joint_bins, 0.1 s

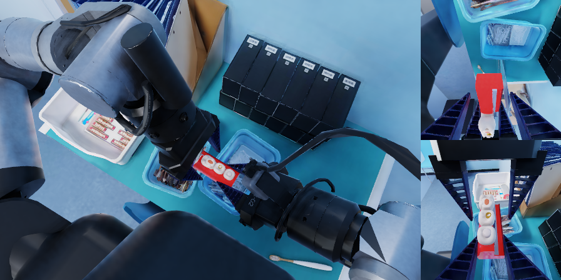R joints -68 -83 48 -142 68 -34 72, 247 21 362, 4 86 -50, 100 -5 0, 38. L joints -80 71 -33 -128 116 86 -81, 250 65 368, -1 -37 -93, 100 -4 0, 65. Camera 150 0 867, 27 16 -95, 50 -87 0

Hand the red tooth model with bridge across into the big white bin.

128 128 128 128 128 128 128 0 129 128 128 128 128 128 128 58
